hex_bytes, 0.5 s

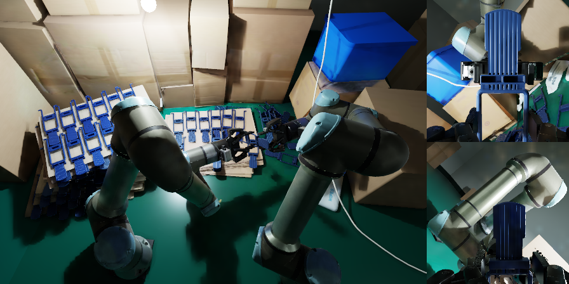R 202 729 512, -91 -9 -42, -21 -76 62, 56. L 169 760 539, 91 9 41, 21 76 -61, 56. Camera 992, 2 82 57, 100 -2 0

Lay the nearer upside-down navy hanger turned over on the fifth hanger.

7D57DB5B681775B85F5117968347686627D9906A7C
